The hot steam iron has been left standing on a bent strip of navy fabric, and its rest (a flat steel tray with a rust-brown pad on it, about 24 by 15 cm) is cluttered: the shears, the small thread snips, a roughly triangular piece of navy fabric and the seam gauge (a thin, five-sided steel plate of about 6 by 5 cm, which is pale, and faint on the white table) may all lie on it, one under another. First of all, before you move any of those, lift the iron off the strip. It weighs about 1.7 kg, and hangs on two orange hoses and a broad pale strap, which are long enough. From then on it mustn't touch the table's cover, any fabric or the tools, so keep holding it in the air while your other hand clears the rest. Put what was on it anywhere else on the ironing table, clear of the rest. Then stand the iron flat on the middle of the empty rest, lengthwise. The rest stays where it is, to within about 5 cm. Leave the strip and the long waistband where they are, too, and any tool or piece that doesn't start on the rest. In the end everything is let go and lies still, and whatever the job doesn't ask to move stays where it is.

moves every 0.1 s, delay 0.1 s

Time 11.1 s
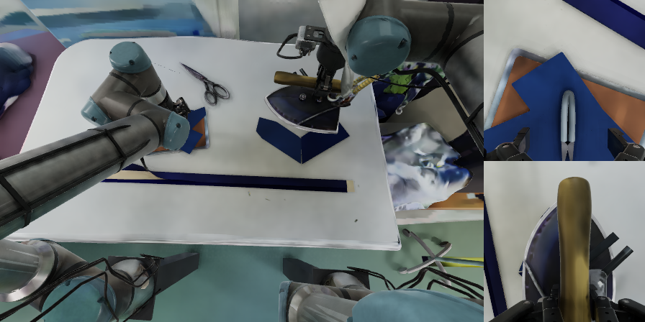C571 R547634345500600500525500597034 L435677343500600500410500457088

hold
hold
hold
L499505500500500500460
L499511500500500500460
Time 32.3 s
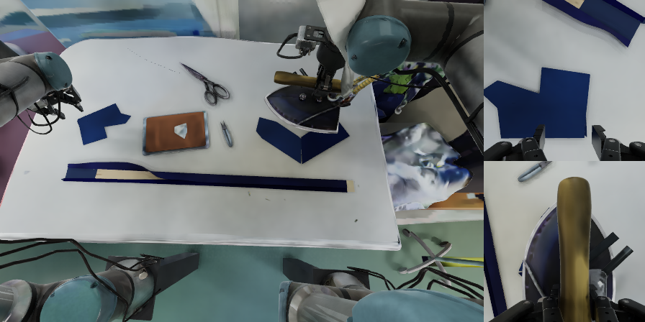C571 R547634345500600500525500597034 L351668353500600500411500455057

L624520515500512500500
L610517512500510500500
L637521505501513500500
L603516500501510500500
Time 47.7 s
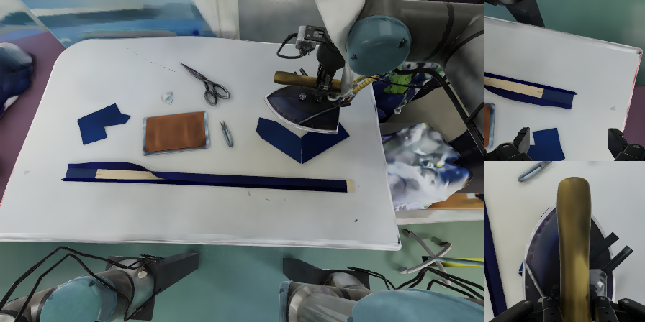C571 R547634345500600500525500597034 L348612304500600500401500484088

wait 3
R490502504
R462506516500496500490
R418514530500491500490
R366524540500486500490
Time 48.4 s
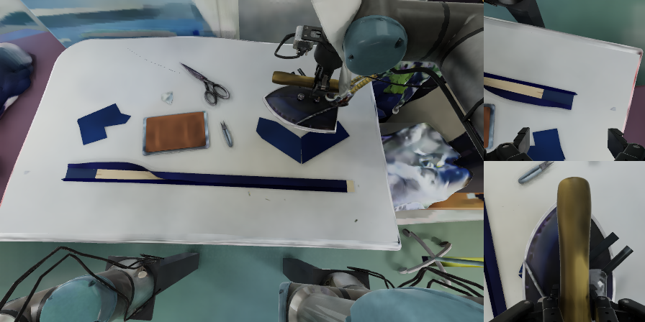C571 R544635346500600500524500597034 L348613304500600499401500484088

R381522534500488500490
R342532528500485500490
R378526517500489500490
R341537507500486500490
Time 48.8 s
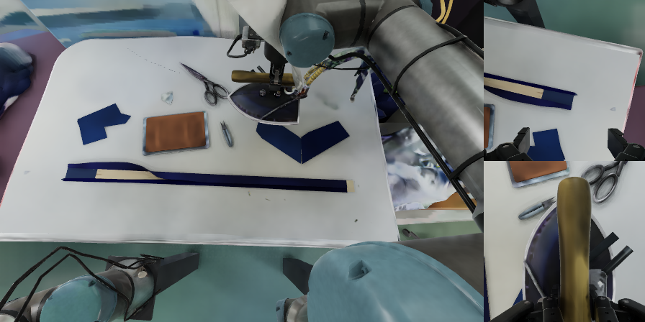C571 R514640355500600500513500599034 L348613304500600499401500484088

R376530501500489500490
R344540488500486500490
R380532487500489500490
R358539473500488500490
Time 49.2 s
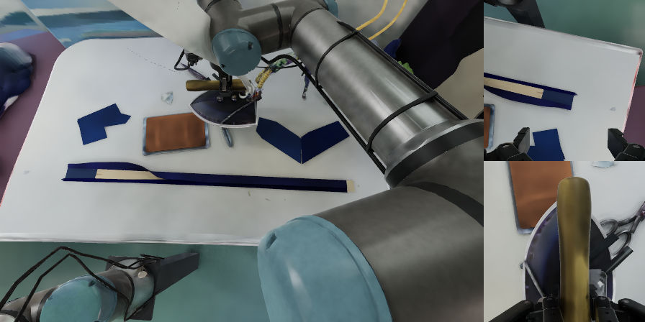C571 R481648356500600500503500600034 L348613304500600499401500484088

R393530477500491500490
R387533468500490500490
R405529469500492500490
R430522476500494500490
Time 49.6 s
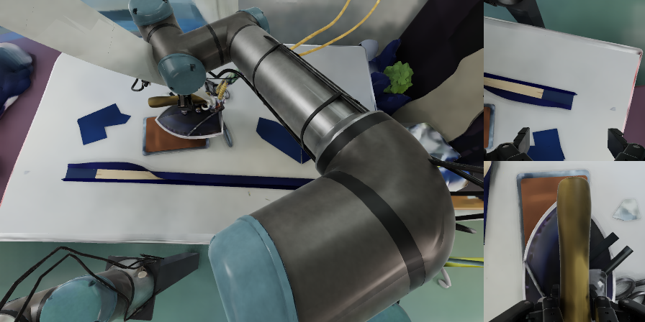C571 R452656350501600499494501600034 L348612304500600500401500484088

R454515483500496500490
R475508491
R488504496
R494502498
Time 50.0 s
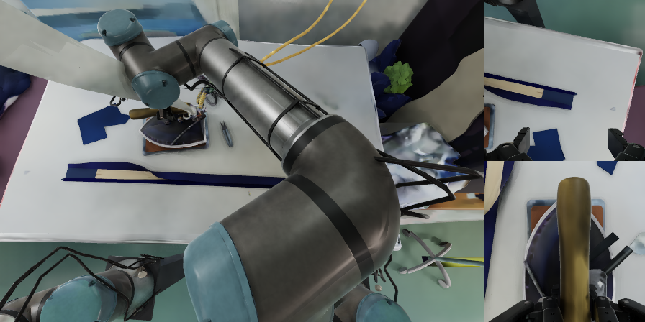C571 R439660345501600499490501600034 L348612304500600500401500484088

R497501500
hold
hold
R502499501
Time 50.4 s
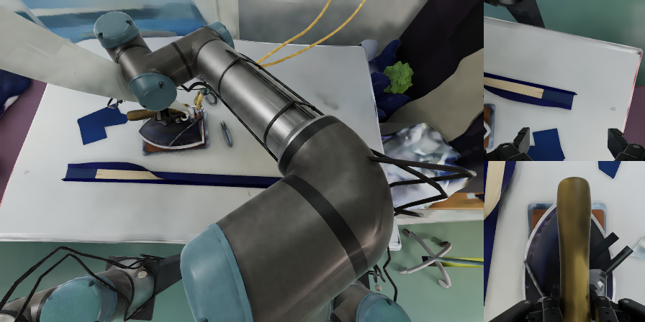C571 R437661345501600499490501599034 L348612304500600500401500484088

R502499501
R502499500
R502505500
R502511500
R501513499
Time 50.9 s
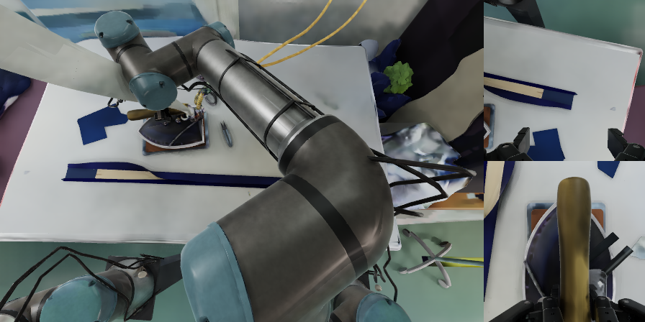C571 R437661345501600500490500599034 L348612304500600500401500484088

R501514499
R500515499
R500513499
R500511499
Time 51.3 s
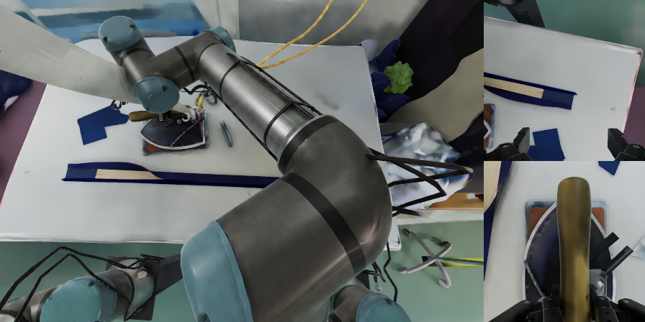C571 R437664345500600500490500599034 L348612304500600500401500484088

R500508499
R500506499
R500504499500500500532
R500503499500500500532
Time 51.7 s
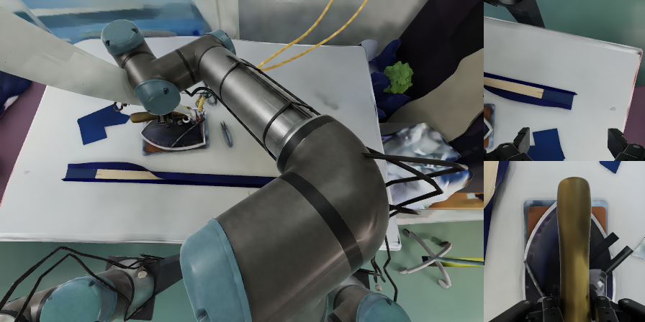C571 R437665345500600500490500599034 L348612304500600500401500484088

R500502499500500500532
R500501499500500500532
R500500499500500500531
R501500498500500500516
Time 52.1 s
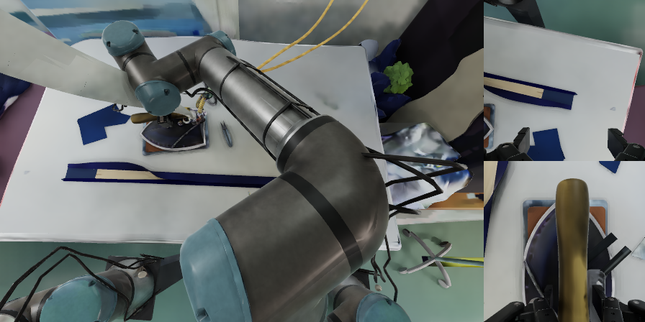C571 R437666345500600500490500599057 L348612304500600500401500484088

R501485498
R500470499
R500456499
R499446501
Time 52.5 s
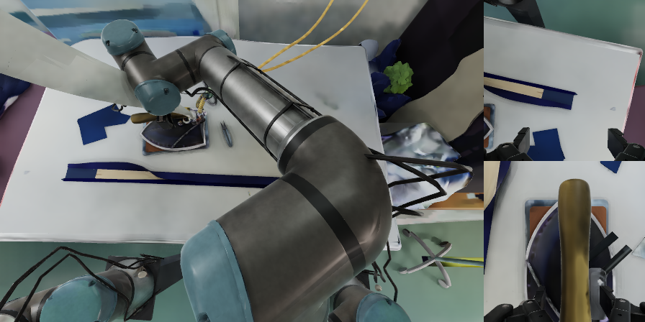C571 R438664345500600500490500599066 L348612304500600500401500484088

R510443484500500500522
R522442467500500500522
R532443451500500500522
R540445439500500500522
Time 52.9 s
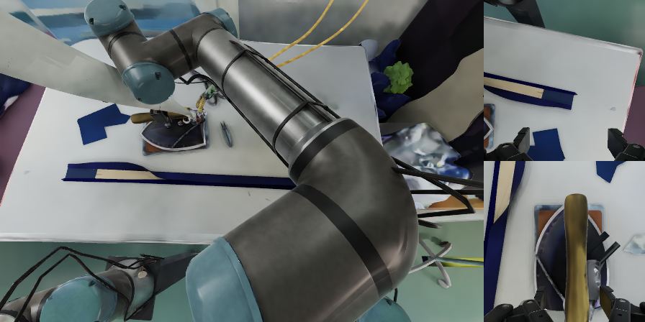C571 R439651342500600500490500599070 L348612304500600500401500484088

R532459451500500500514
R534459449
R536459446
R529468457
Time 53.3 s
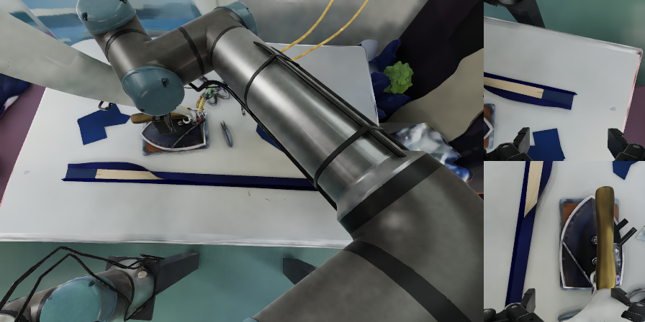C571 R448639329500600500490500599087 L348612304500600500401500484088

R521476469
R512486482
R507493491
R503496496
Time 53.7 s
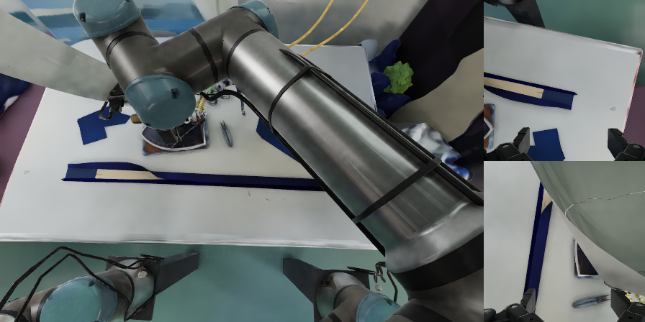C571 R453633320500600500490500599087 L348612304500600500401500484088

R502498498
hold
hold
hold
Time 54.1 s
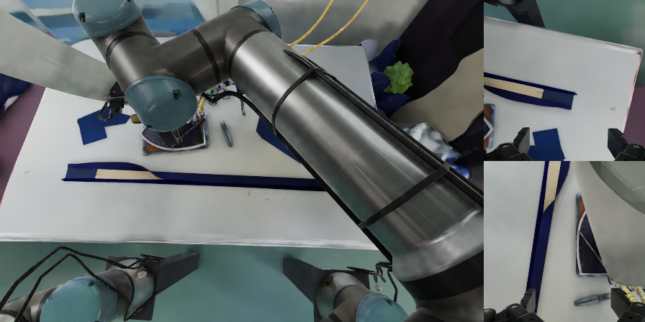C571 R454632319500600500490500599087 L348612304500600500401500484088

hold
hold
hold
hold
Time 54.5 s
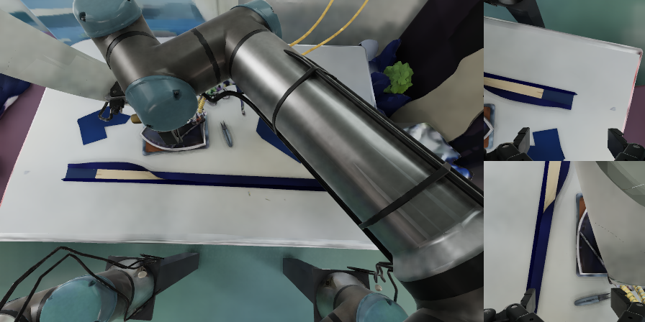C571 R454632319500600500490500599087 L348612304500600500401500484088

hold
hold
hold
hold
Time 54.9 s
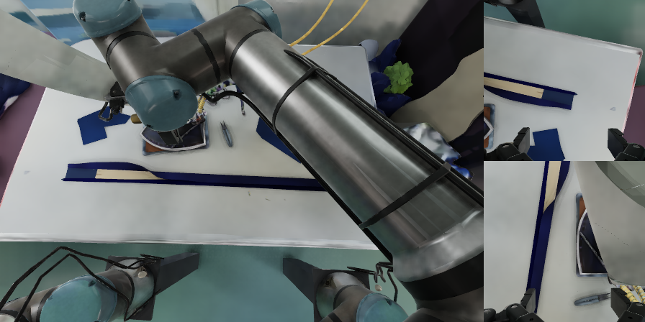C571 R454632319500600500490500599087 L348612304500600500401500484088

hold
hold
hold
hold
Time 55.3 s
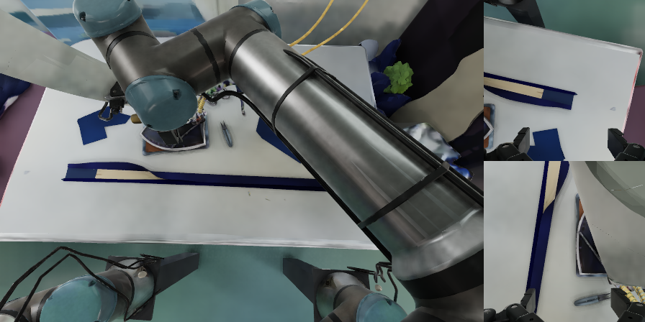C571 R454632319500600500490500599087 L348612304500600500401500484088

done
